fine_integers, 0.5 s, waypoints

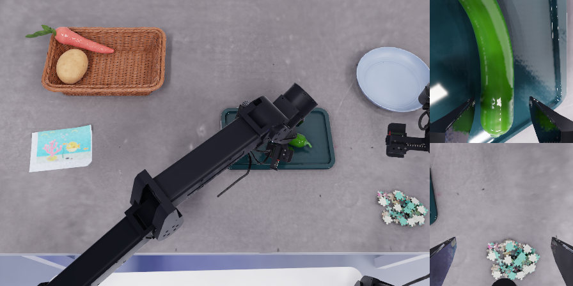R 282 -416 179, 31 -15 -94, -17 -98 10, 88. L 383 -206 30, 28 -40 -87, 85 -32 42, 51. Camera -4 -3 848, 41 -2 -91, -3 -100 1
28201,-41592,17933,29680,-2267,4961,8780,38319,-20646,2968,22085,14386,245,5055

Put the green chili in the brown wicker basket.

28206,-41587,17923,29682,-2273,4968,8780,38164,-20650,2788,22195,14294,300,5024
